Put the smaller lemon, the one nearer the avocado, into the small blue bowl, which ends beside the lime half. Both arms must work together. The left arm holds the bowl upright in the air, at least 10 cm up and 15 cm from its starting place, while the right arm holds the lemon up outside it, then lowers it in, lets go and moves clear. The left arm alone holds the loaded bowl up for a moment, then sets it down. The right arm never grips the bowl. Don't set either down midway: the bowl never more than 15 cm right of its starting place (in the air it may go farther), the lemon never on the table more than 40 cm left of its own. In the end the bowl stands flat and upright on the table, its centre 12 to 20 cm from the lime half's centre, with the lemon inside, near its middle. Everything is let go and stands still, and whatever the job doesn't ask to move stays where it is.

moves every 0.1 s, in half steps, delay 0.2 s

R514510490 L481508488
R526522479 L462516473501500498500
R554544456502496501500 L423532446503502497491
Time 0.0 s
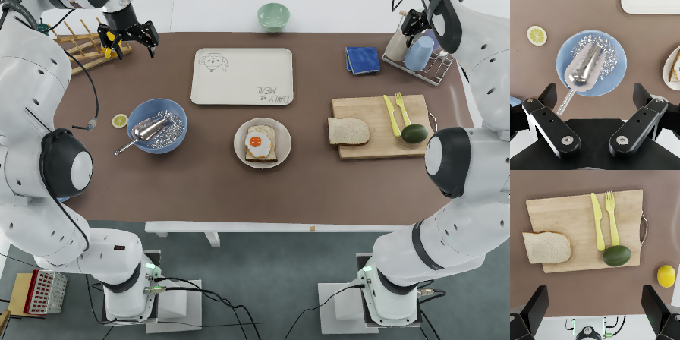C565 R612697432501600490600498496087e601644321 L414703431505599486600495500087e397646322

R577558437504494499500 L391544421506504496491
R598572412506492500500 L367552396509504492484
R605576395508490501500 L358556379511504493492
R606580385510488503500 L358558372511504491486
R603582384510488501500 L363562372511504491492
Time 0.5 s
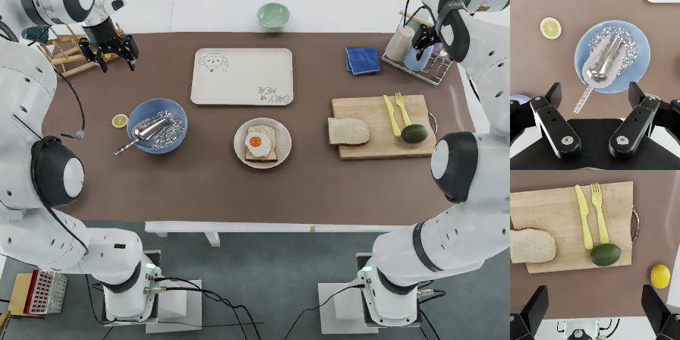C565 R623707427501599489600498496087e603643316 L397710423506599485600493499075e394644314

R600584385510488501500 L366564375511504493486
R597586388510488501500 L367566379512504495492
R596588392510488501500 L365566385511504497486
R594588396510488501500 L366564388511506497493
R593592400510488501500 L365564389511506497487
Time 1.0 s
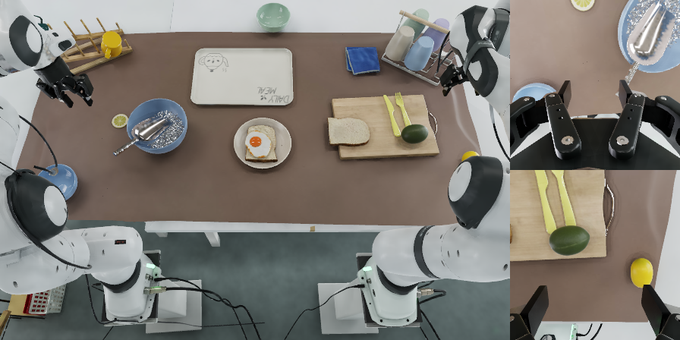C565 R644723408500600492600500500087e606641301 L369720402513599489599487498058e392643295

R590592403509488499500 L365562389511506497493
R586596408509488499500 L367566392509506497486
R581598413509488499500 L370570395509506499492
R566594427508488501500 L376584403509506499492
R553590439508488501500 L380596409509506499500
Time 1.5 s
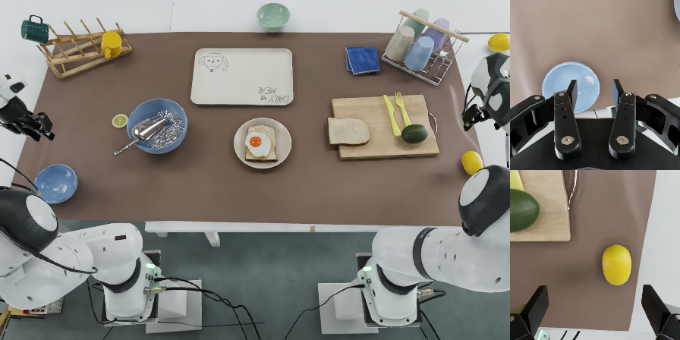C565 R662740393500600495600500504087e608642294 L344731384517598493598482496044e390645286

R534574460507490498500 L402608426507506498500
R522564478505492497500 L420618443504506499500
R514542490503492497500 L448608466
R511524497501494498500 L471594484
R511510499 L489560496
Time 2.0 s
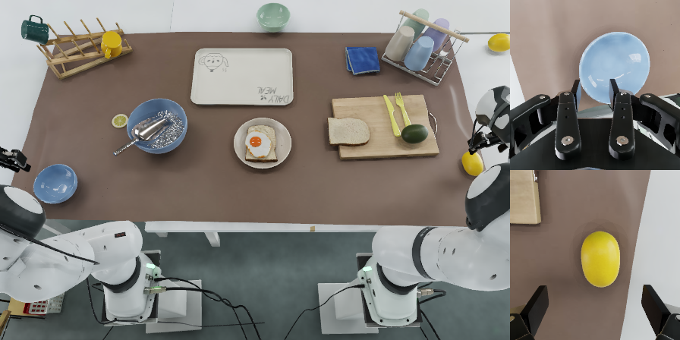C565 R671757382499600499600501507087e610642293 L321750366521598499597479493036e387645286

R511502499 L495532503
R511500499 L498512506
R511498499 L500502506
R509500499 L500500506
R506500500 L500500506
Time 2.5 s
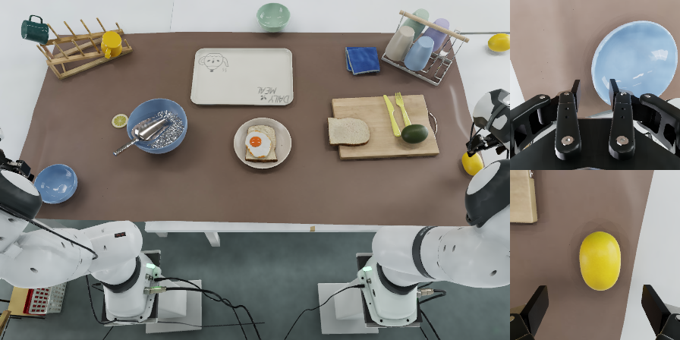C565 R672759382499600499600501509087e610642295 L319760364520598496598479492036e385644292

L501500504
L503500503
L503500503
L506500502
L506500502
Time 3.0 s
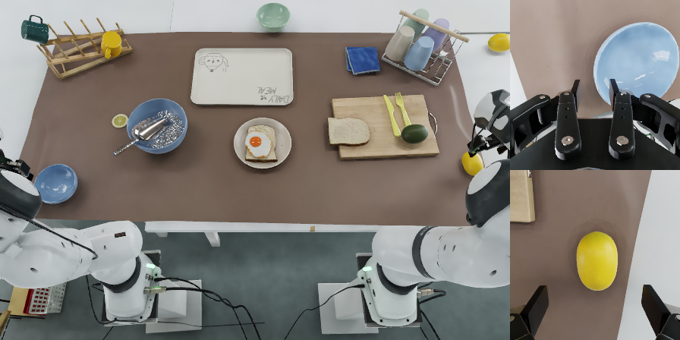C565 R673759382500600500600500510087e610642295 L318759365519598497598480491036e385644292

L506500502
L504498501
L504498501
L504498501
L502498501
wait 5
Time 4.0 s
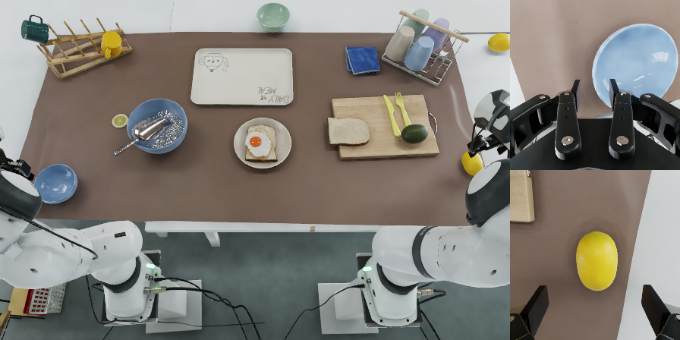C565 R673759382500600499600500510087e610642295 L319760365520598498598480491036e385644291

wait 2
R506518496 L501514498
R513538494 L503528499
R513570492 L505548497
R512596489500498500500 L508564496
R502602492 L506566496
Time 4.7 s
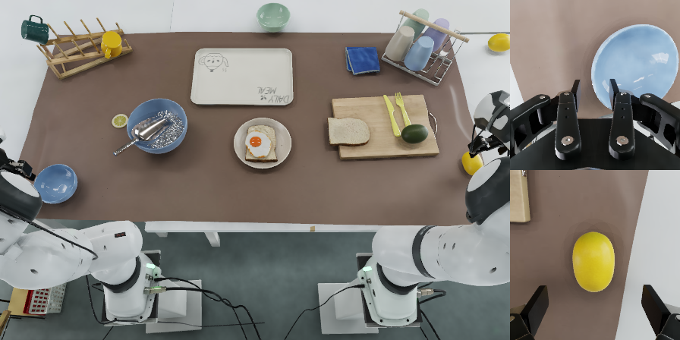C565 R674760382500600500600500510087e610642296 L319760365520598498598480491036e385644291

R495596496 L502566494
R489572501 L496554494
R488552505503502505500 L493544496
R486530506503502505500 L490532499
R484518505504502506500 L489524501
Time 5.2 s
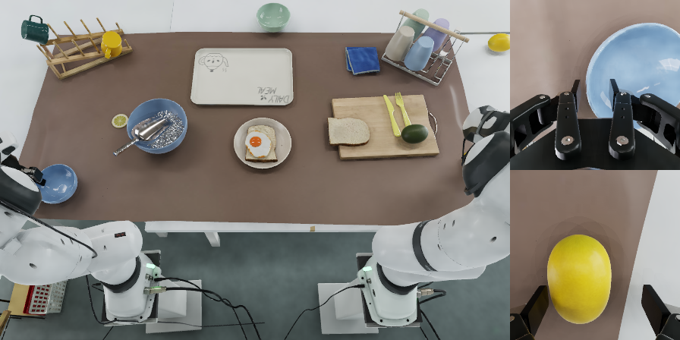C565 R677776380502600498599498512087e613643308 L322770365520598500598480491036e384644293

R484508505504502506500 L489518501
R484504505504502506500 L489516501
R484504505504502506460 L489516501496500499463
R484506505504504506460 L489516501496500499463
R484506505504504506460 L489516501496502499464
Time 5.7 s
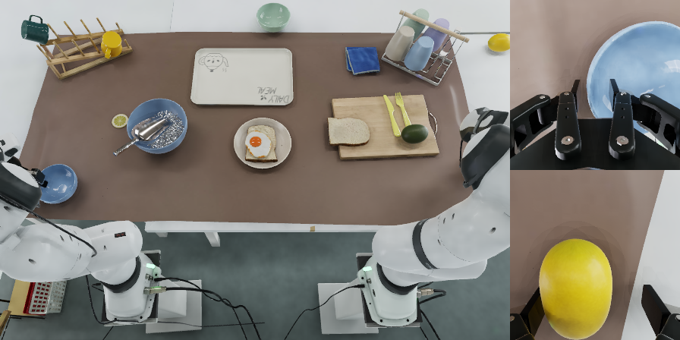C565 R677780380502600497599498512087e613643312 L322772365520598499598480491036e384644295

R484506505504502506460 L489514501496502499479
R484504505505502504460 L489514501496502499493
R484506503504502506460 L489514501496502501493
R484506503504502506460 L490514499496500501493
R484506503503502503460 L490514499
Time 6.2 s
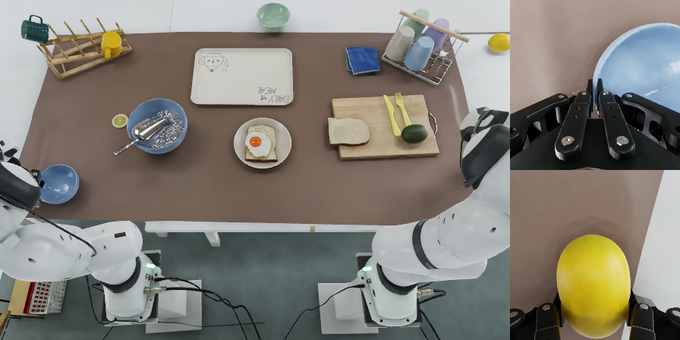C565 R677780380502600498599498512051e613643312 L322773365521598500597479491007e383644296

R485506500 L490514499
R487506500 L490514499
R488506498 L490514499
R488506498 L490514499
R488506498 L490514499
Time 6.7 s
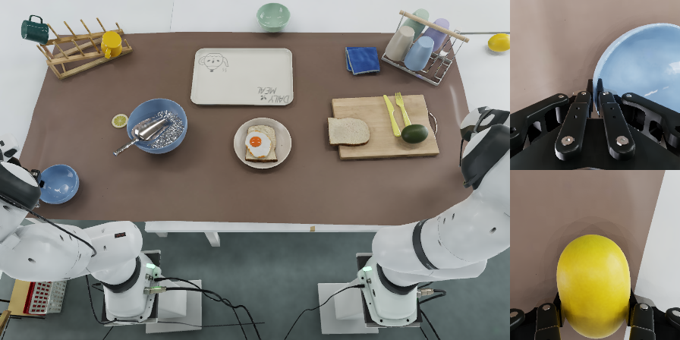C565 R677780381501600499599499511051e613643312 L322773365521598501597479491007e383644296

R488506498 L490514499
R488506498 L490514499
R488506498 L490512499
R488506498 L490512499
R488506498 L490512499
R488482498 L490494499
R488458498 L490474499
R486408498 L490438499
R486358498 L490402497
R477312499502500501490 L495360496
R465286499506496500490 L498328493
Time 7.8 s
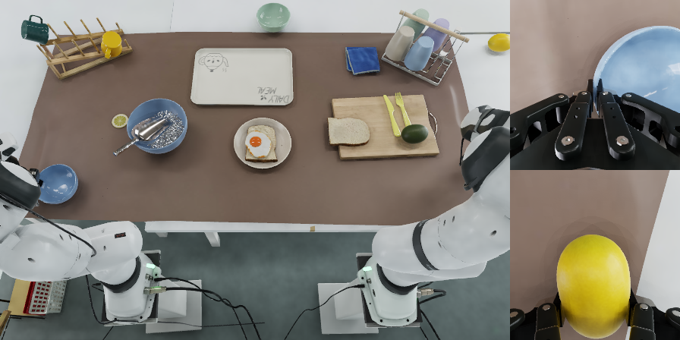C565 R675777381500600498599500512051e613643309 L322771365521598500597479491006e383644295

R434290496508490501490 L511312491496498505494
R410306492507488498490 L521308488496496505494
R379344490508486496490 L545322491496496507494
R360374493506486496490 L564338496494496506494
R344406494506484496490 L593370505493496508494
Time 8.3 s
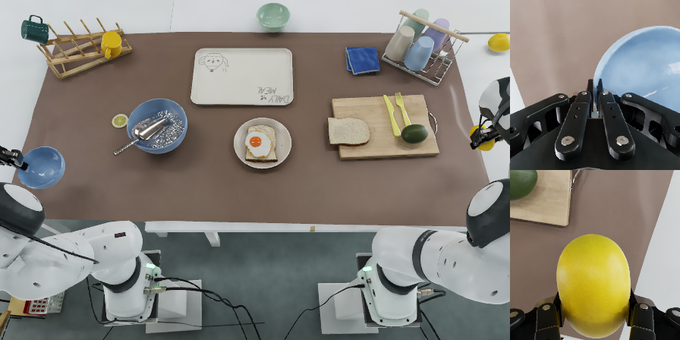C565 R665748384495600502598505519051e609642287 L323747369523597500597477488006e387645286

R332430494506484496490 L613396513493494508494
R325442494507486498490 L632428521494494506494
R323446494508486501490 L647450526495494503494
R326444492508486501490 L655470527497494501494
R329442491508488501490 L658484526497494501494
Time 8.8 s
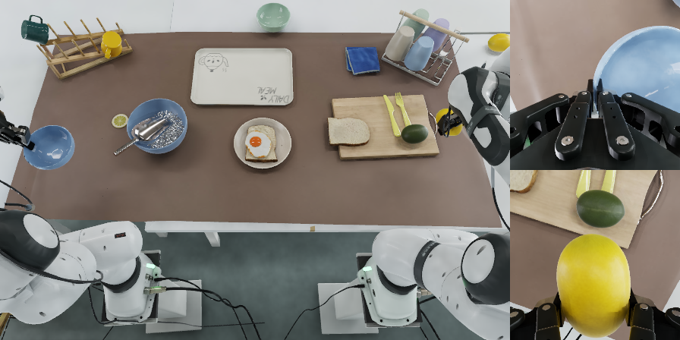C565 R631731388493600506593504536051e606647270 L342725375521598499597479488006e393647276

R330442494508488501490 L658490524497492501494
R332442494508488501490 L656490525499492502494
R334444495508488501490 L653492528501492504494
R334442499508488501490 L650492529503492505494
R334438505511488499490 L648492531503492505494
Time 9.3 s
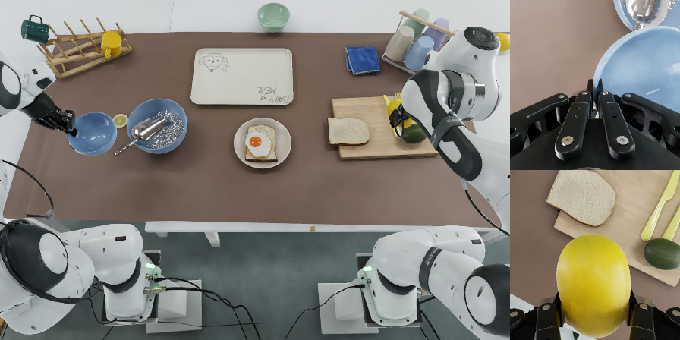C565 R595723391489599509587506549051e608649265 L371724385522597496597477488006e395648274

R334436514511488499490 L648490531503492503494
R334438520510486501490 L645490532503492503494
R332444526508486501490 L644492536501492503494
R328450531506486500490 L642496542499492504494
R323454533504488499490 L643496546499492504494
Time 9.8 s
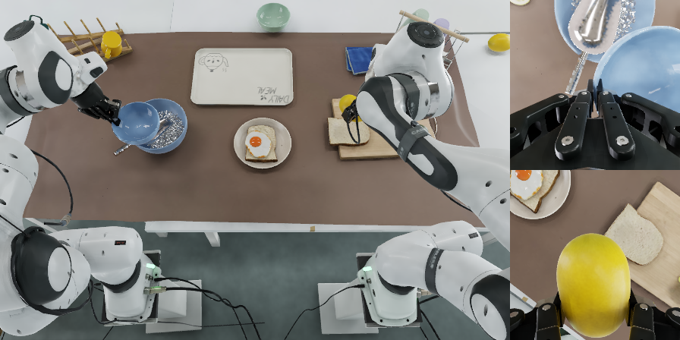C565 R564716390485598513580504560051e609648267 L398724392522598497597478488006e396648274

R318460536504488501490 L643494552497494503494
R316462537504486501490 L644490555497494501494
R316466537506486502490 L630486552497494501494
R314468537506486502490 L619486549497494501494
R313472534506486502490 L593484538497494501494
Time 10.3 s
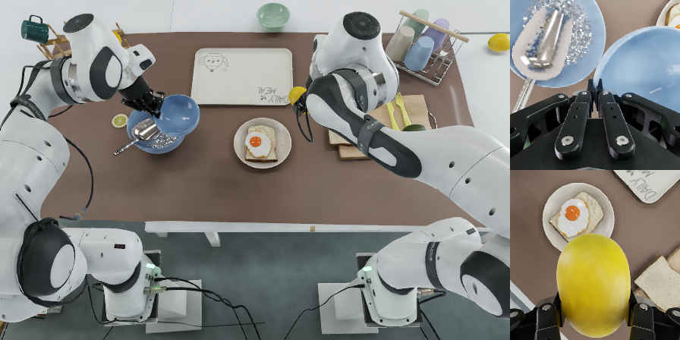C565 R526709394480597516569502572051e603643282 L428726401521598498597479488006e397645283

R312474536506486502490 L574482530497494501494
R313480539506488500490 L544480520499492502494
R316482542507490498490 L524478512499492502494
R331486542505496497490 L511478506499492502494
R345488543 L506478502501494503494
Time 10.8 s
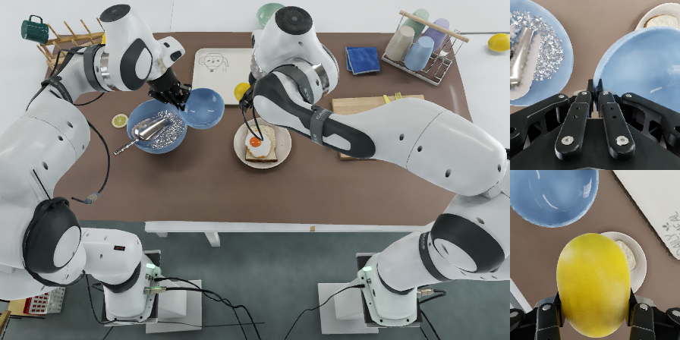C565 R494707396474595516559502581051e593641298 L443727406521598497597479488006e399644293

R380486541503506497490 L504480499501494503494
R408484538503508497490 L504480499499494502494
R450480530503508497490 L503482497
R479476525503508497490 L502488494
R488470519504508499490 L507490492
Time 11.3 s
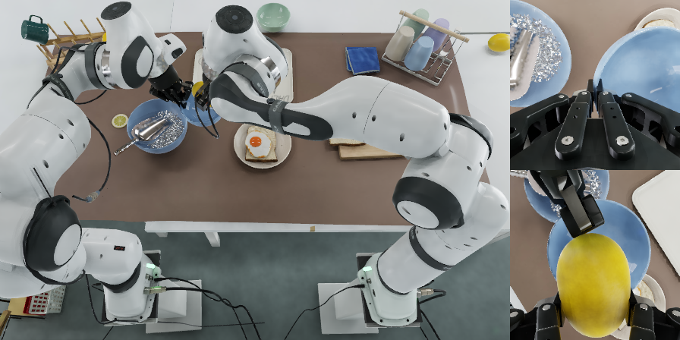C565 R465710400474595515555502583051e579646318 L444725408521598498597479490006e399644294

R491472514504508499490 L508492488
R491474514506508500490 L508494488
R489476515506508500490 L507496490
R487478513504506499490 L505500491
R487480513504506501490 L505502491
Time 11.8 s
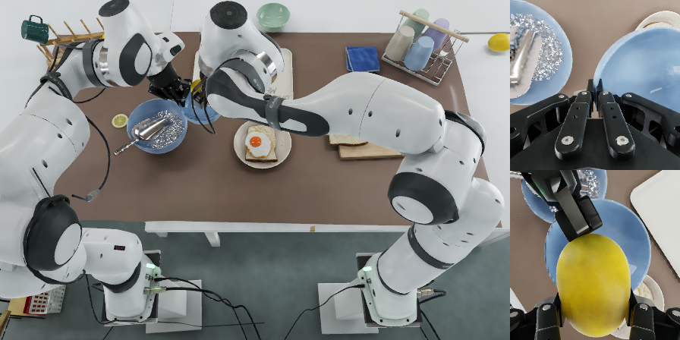C565 R465709401475596515556502583051e578647320 L443724408521598498597478492006e399644294

R487482513504506501490 L505504491
R486482512503504503490 L503504490
R486484512 L503506490
R486484512 L503506490
R486484512 L503506490
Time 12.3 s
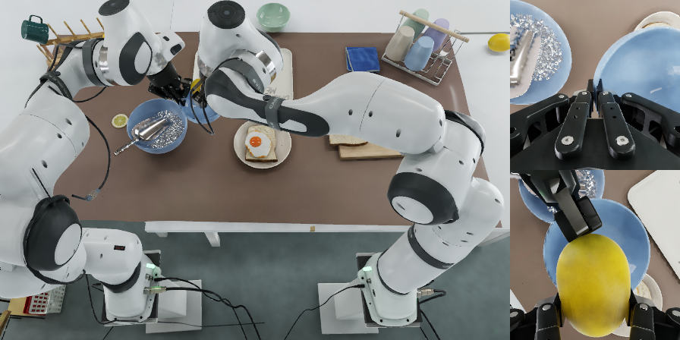C565 R465708401476596516557501582051e578647320 L444723408521598498597478491006e399644294

R486484512 L503506490
R486484512 L503506490
R486484512 L503506490
R486484512 L503506490
R503502505 L503506490
R518520495 L503506490
R508542501 L503506490
R499560504502502501490 L502504492
R487566506 L499504496
R480570510501502498490 L494502500
R477562514 L489502503
R479556514501504496490 L487502502
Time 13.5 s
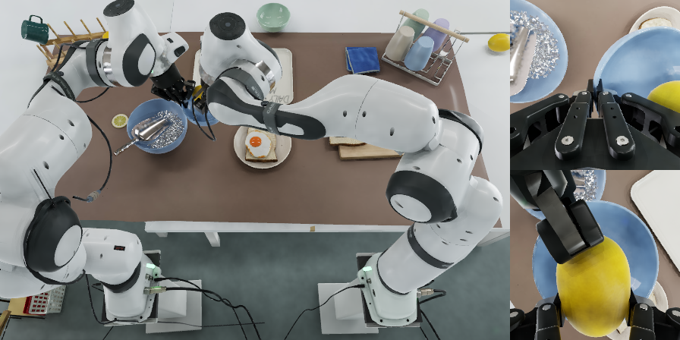C565 R465716401476596515557501582051e577647321 L446724407521598497597479490006e399644293

R487540513 L487502502
R494526511 L487502502
R503510511 L487502502
R505502510 L491500503
R508498509503504499514 L495500503
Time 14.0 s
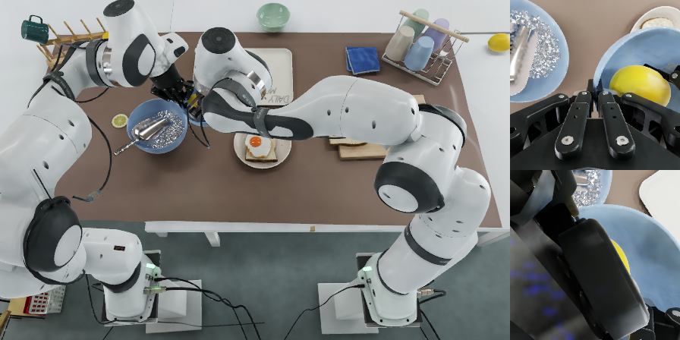C565 R459727402477596514557501582051e573650326 L445724407520598497597479491006e399644293

R510498509503504497513 L496500501
R510496509503504497513
R510494509503504497509
R515476505
R520460502
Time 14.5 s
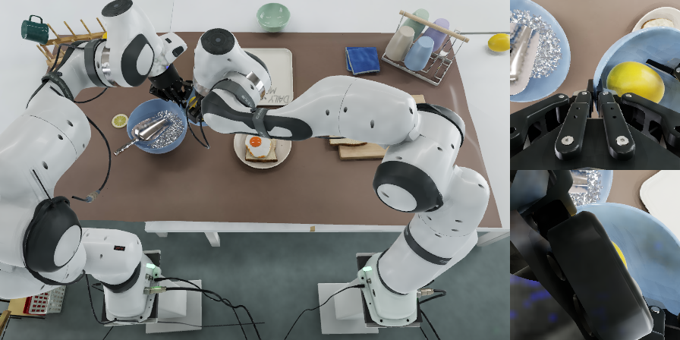C565 R459728402477596515557501582064e573651326 L444724407520598497597479491006e399644293

R533428494
R547400486501502496500
R574376471
R600362459501502498500
R634382449500502500510
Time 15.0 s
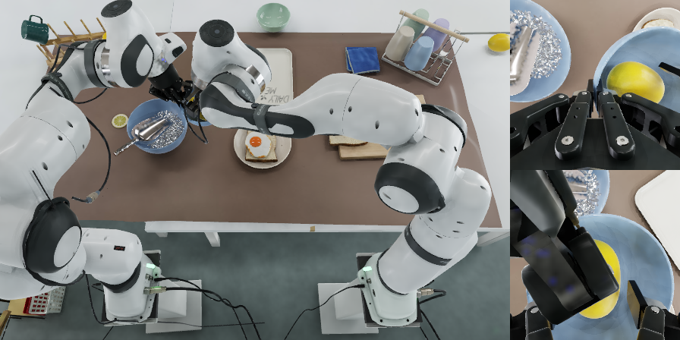C565 R459719403476596516558501582064e574650324 L444724407520598497597479491006e399644293

R661406443501500498510
R686442438501500498518
R698466433501500498509
R692480434503500499514
R681486434503502499506
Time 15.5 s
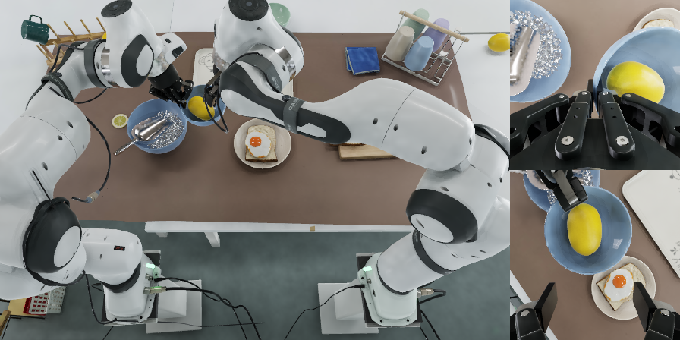C565 R477698396475595517558501582078e585643309 L444724407520598497597480491006e399644293

R651494442501502498505
R626498448
R588504461
R560508471
R541512477
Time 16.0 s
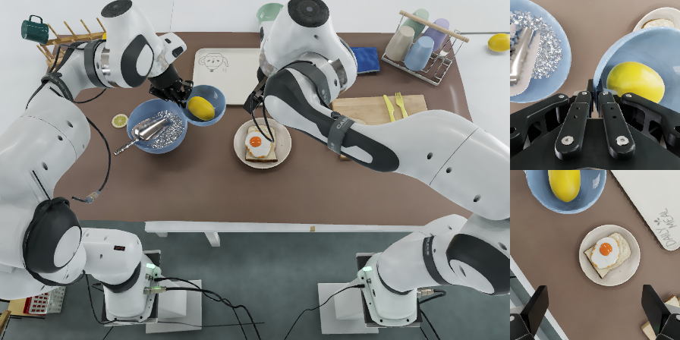C565 R500694389475595519558499581087e598642290 L444724407520598497597480491006e399644293

R533512481
R530508486
R522500490
R513496492
R504496495
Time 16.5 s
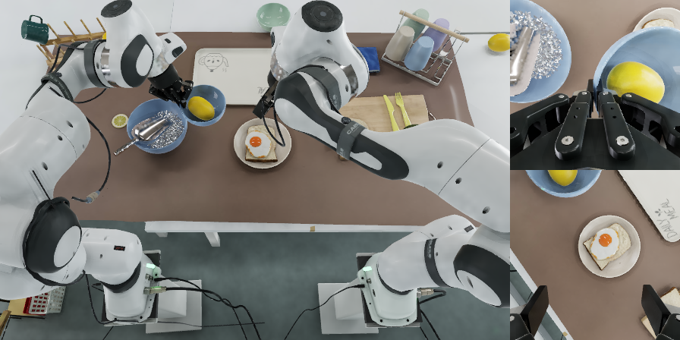C565 R506695387476595517558500581087e601642285 L444724407520598497597480491006e399644293

hold
R497500503
R495502503
R495502503
R495502503
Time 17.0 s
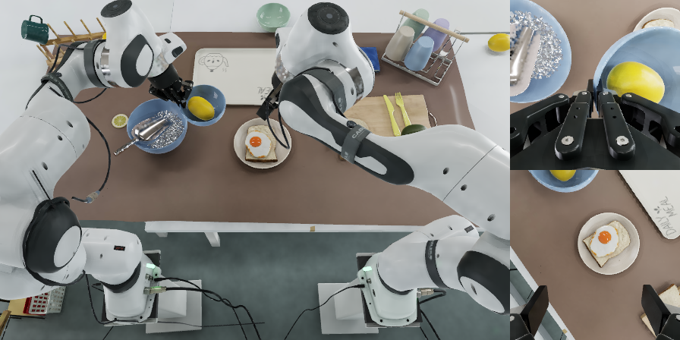C565 R508695385475595518558500581087e602643283 L444724407520598497597480491006e399644293

R495502503
R495502503
R495502503
R495502503
R495502503 L481500500
R495502503 L461500502
R495500503 L423502503
R495498503 L393500499
R495496503 L359498494
R495496503 L340496488
R495496503 L330496485
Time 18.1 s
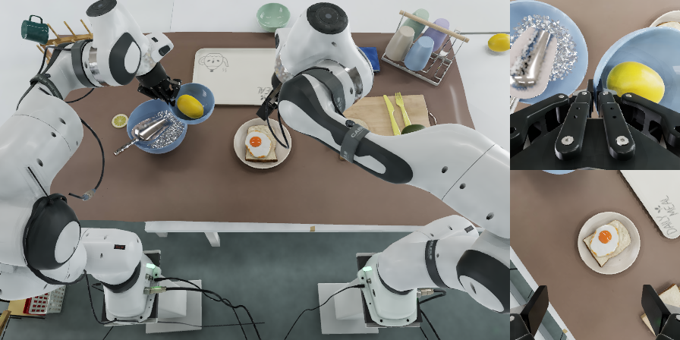C565 R507695386476595517558500581087e601643283 L433725409521598498597479490006e398644293

R497496503 L329496483
R497496503 L333496484
R497498503 L336498487
L337498490
L338496494
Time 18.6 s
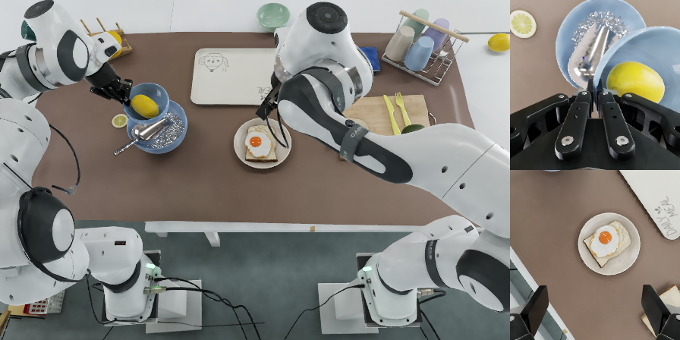C565 R507695386475595517558500581087e601642284 L399725409520598499597480491006e395644291

L336496500
L334496507
L332506513494500500494
L331516517492502499494
L335540516492502499494
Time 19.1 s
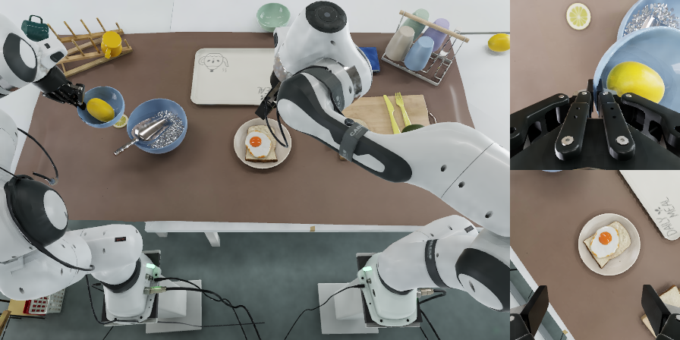C565 R507695386475595517558500581087e601642284 L366725407520598501598480491006e392644294

L341560518492502499494
L360590518492500499494
L378612521494500500494
L410626524
L438632524
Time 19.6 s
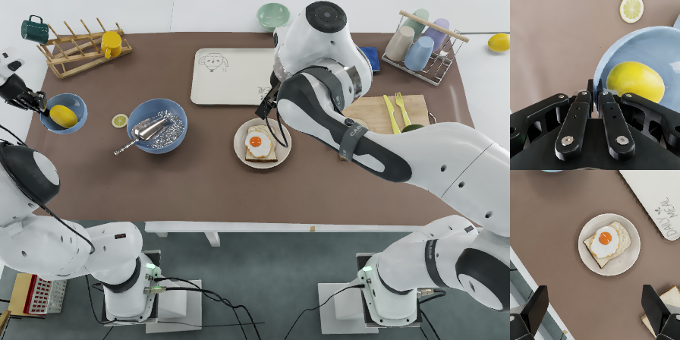C565 R507695386475595517558500581087e601642284 L338733406521598500597480490006e387643305

L467624525
L483618522
L496604518
L502592513
L505574512
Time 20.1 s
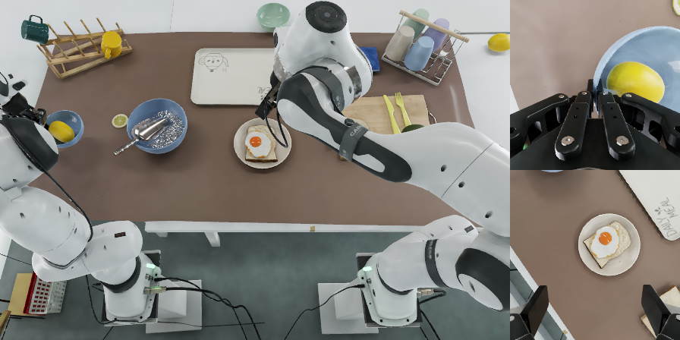C565 R507695386475595517558500581087e601642284 L324757408519598497598481490006e381647321

L505562510
L507546511
L507536511
L506524513
L506514513
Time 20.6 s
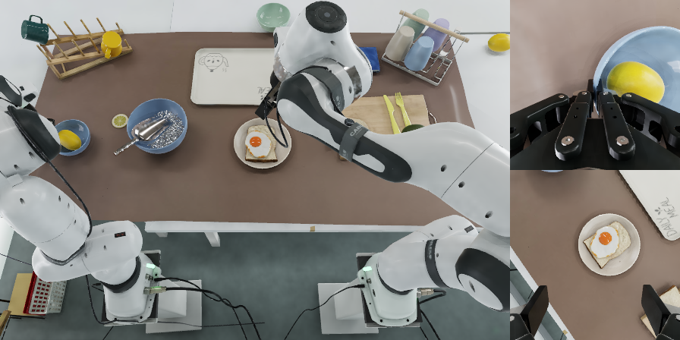C565 R507695386475595517558500581087e601642284 L324771408519598497598481490006e379649328

L506512513
L506512513
L506512513
L506512513
L505512510
L504510508
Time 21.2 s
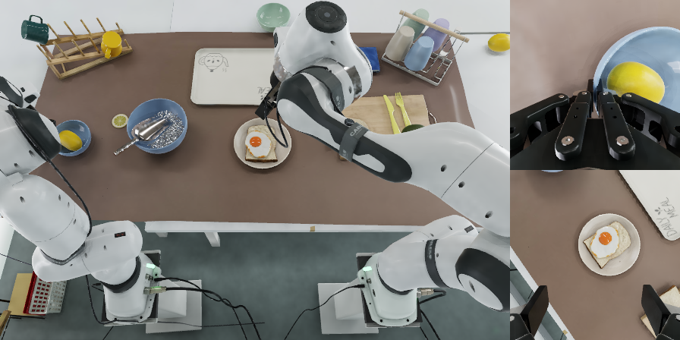C565 R507695386475595517558500581087e601642284 L324772408520598498598480490006e379649329

L502510507
L503508505
L503508505
L503508505
L503508505
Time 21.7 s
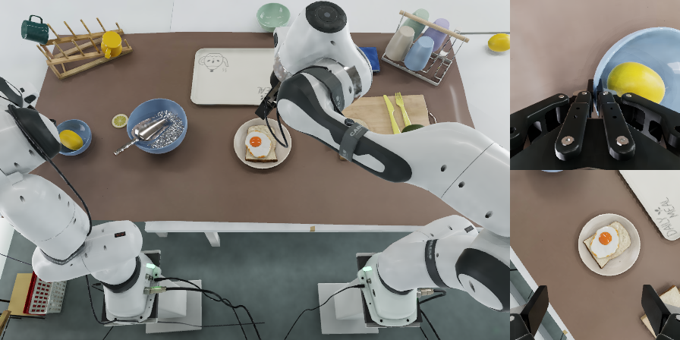C565 R507695386475595517558500581087e601642284 L324773409521598499597479491006e379650329

L501508504
L501508504
L501508504
L501508504
L501508503
L501508503
L501508503
L501508503
L501506503
L499506504497500501519
L499506504497500501519
L497506503497500501519
L495502503497500501510
L489474501
L485446501
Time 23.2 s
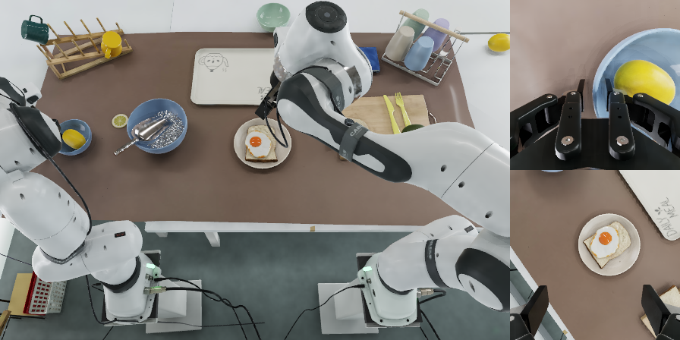C565 R507695386475595517558500581087e601642284 L325775409521598498597479490025e378650330

L480408502
L478378497
L474350490498498499540
L470334482497498501540
L473350474495498503540
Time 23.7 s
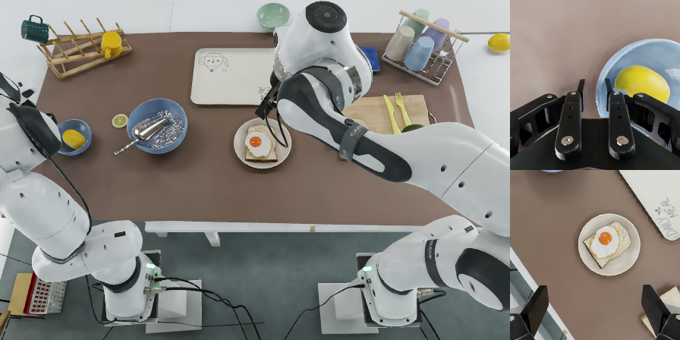C565 R507695386475595517558500581087e601642284 L323770412521598499597479490025e378650331

L474372471492496504540
L483414469491496503537
L487448469490496505525
L489470469490496505512
L490476467490496505500
